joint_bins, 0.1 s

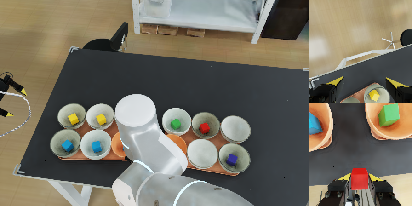R joints 74 -63 -25 115 1 41 60, 393 57 60, -1 -2 -100, -9 -100 2, 29. L joints -45 -21 74 99 11 42 -51, 562 553 174, 25 -7 -97, 93 -25 26, 84. Camera 89 -15 940, 57 7 -82, 13 -99 0

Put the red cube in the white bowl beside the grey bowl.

128 134 124 129 126 122 126 0 128 128 128 128 128 128 128 254
